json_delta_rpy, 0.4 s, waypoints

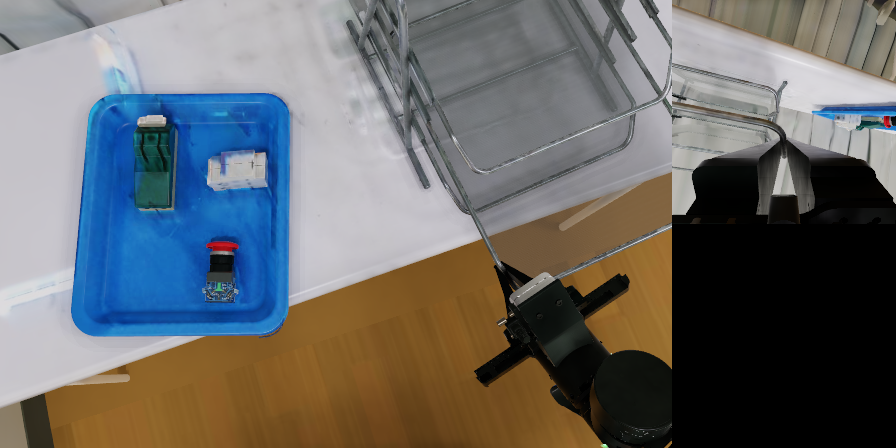R 314 -165 108, 90 16 -39, -26 94 -20, 6. L 248 253 249, 99 0 -15, -1 100 -3, 86. Camera 278 34 749, 22 -7 -97, -32 -95 0

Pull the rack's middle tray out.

{"right": {"position": {"x": -7.2, "y": -4.7, "z": 0.8}, "rotation": {"roll": 0.5, "pitch": -0.5, "yaw": -1.6}, "grip": 0.40}}
